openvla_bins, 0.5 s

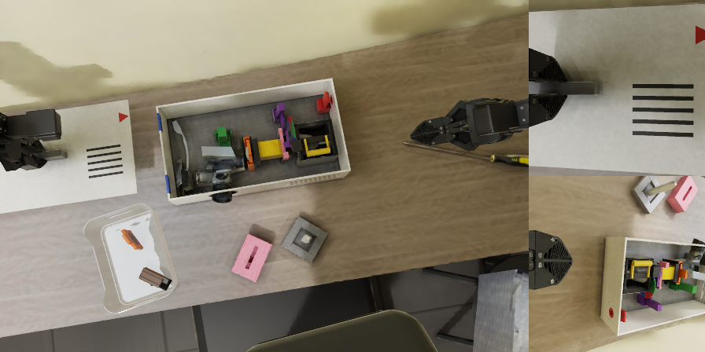R 292 -83 867, -62 12 77, -15 -99 2, 0. L -451 -39 912, 3 17 99, 14 97 -17, 14. Camera 990, 0 -17 -99

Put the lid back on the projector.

128 128 128 128 128 128 0 171 118 92 129 128 128 0
